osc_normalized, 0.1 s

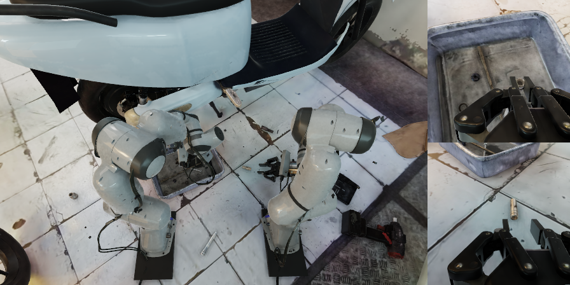R 263 -234 49, 25 81 -53, 95 -30 0, 41. L 304 210 88, -3 65 -76, 99 12 6, 17. Camera -188 14 1208, 47 0 -88, -2 -100 -1

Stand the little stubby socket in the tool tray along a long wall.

[0.000, 0.000, 0.000, 0.000, 0.000, 0.000, 0.09, 0.025, 0.086, -0.012, 0.022, 0.005, -0.071, 0.98]
